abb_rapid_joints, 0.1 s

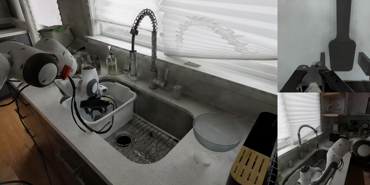R joints 7 51 15 -93 -21 143 -10, 633 240 -185, 1 -1 -100, -68 73 -1, 56. Camera 138 -559 549, 63 57 -52, 66 -75 -2
MoveAbsJ [7.2,51.2,14.9,-92.6,-21.0,143.2,-10.1], vmax, fine, tool0;
g_MoveTo 56.0;

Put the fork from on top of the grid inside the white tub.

MoveAbsJ [2.9,40.6,18.2,-99.9,-19.2,138.9,-14.6], vmax, fine, tool0;
g_MoveTo 30.0;
